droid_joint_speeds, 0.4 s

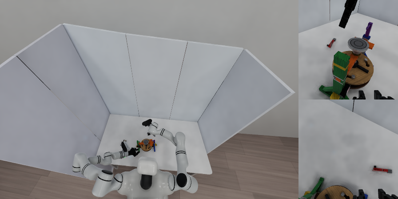R joints 81 97 -131 -62 -113 -78 215, 434 -31 173, 25 7 -97, 43 -90 4, 34. L joints -24 -67 161 103 147 -1 -206, 276 104 110, 34 -67 -66, -83 -54 12, 25. Camera -51 -41 1334, 63 2 -77, 2 -100 -2

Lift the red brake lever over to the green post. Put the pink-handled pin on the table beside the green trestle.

[-0.40, -0.01, -0.13, -0.07, -0.35, 0.46, 0.09, 0.46, -0.14, 0.22, -0.02, 0.24, -0.26, 0.41, -0.24, 0.60]
